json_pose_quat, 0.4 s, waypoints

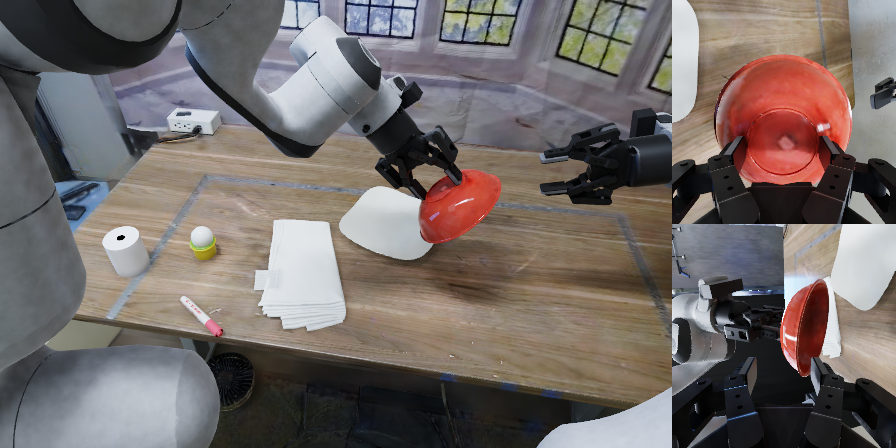R 505 -242 285, -1 96 -27, -3 -27 -96, 50. L 515 -72 233, -9 -69 -72, -20 -69 69, 64. Camera -120 -2 703, 73 13 -67, 17 -99 0
{"right": {"position": [0.505, -0.242, 0.285], "rotation": [0.602, -0.798, 0.011, 0.013], "gripper": 0.050}, "left": {"position": [0.515, -0.072, 0.233], "rotation": [0.376, 0.920, -0.110, -0.003], "gripper": 0.064}}

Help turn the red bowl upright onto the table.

{"right": {"position": [0.504, -0.161, 0.293], "rotation": [0.756, -0.655, 0.000, 0.001]}, "left": {"position": [0.497, -0.029, 0.272], "rotation": [0.464, 0.886, 0.000, 0.001], "gripper": 0.024}}
